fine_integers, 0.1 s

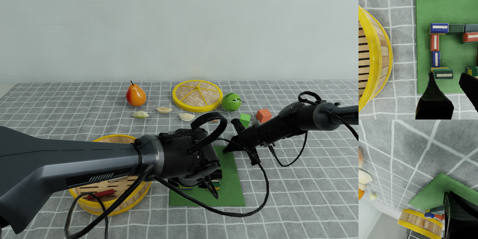R 382 -130 19, 10 60 -79, -89 -30 -34, 0. L 262 2 56, 31 1 -95, -5 -100 -3, 44. Camera 4 27 507, 73 -1 -68, -1 -100 0
38241,-12987,1930,-21173,13624,3399,0,26227,194,5649,-30823,782,-4830,4371

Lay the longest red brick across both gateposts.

38241,-12987,1930,-21173,13624,3399,0,26023,-923,6848,-30801,3941,-4165,4438
